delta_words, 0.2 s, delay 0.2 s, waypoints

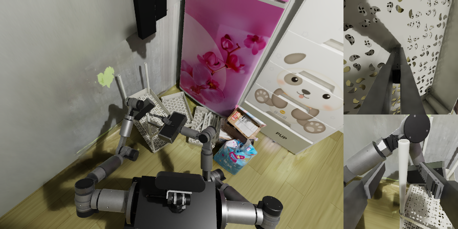R -80 921 523, -82 31 49, 52 0 86, 46. L -112 1192 711, 36 90 26, 74 -44 51, 0. Camera 1486, 2 86 52, 100 -3 0

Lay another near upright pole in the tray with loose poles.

R left 28 down 8 away 18 tipaway 1 close 23 L tipaway 0
